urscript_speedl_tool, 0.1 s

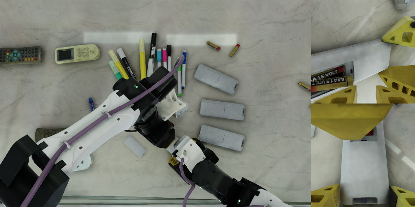R 57 833 34, -54 67 52, 69 -1 72, 44. L 10 798 65, 35 87 -35, 65 -49 -58, 17. Camera 847, -1 98 20, 100 1 0

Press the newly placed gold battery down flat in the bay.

speedl(in_tool([0.000, 0.000, 0.000, 0.00, 0.00, 0.00]), a=5) # right
rq_move(159) # right
speedl(in_tool([-0.001, -0.004, -0.002, 0.00, 0.00, 0.00]), a=5) # left
rq_move(210) # left
